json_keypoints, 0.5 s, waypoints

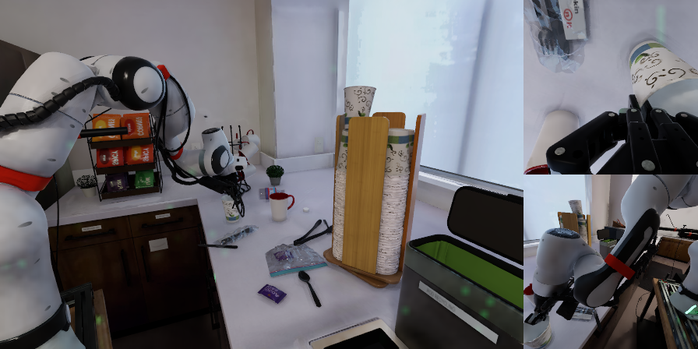R 643 351 101, 32 17 -93, -20 97 10, 8. Camera 143 -574 512, 54 79 -27, 82 -58 -4
{"arm": {"points": [604.8, 331.5, 212.6, 646.1, 337.9, 99.3, 640.5, 364.8, 102.1]}}

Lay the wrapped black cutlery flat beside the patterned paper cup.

{"arm": {"points": [598.2, 328.3, 239.7, 641.8, 319.1, 124.5, 629.9, 376.6, 130.5]}}
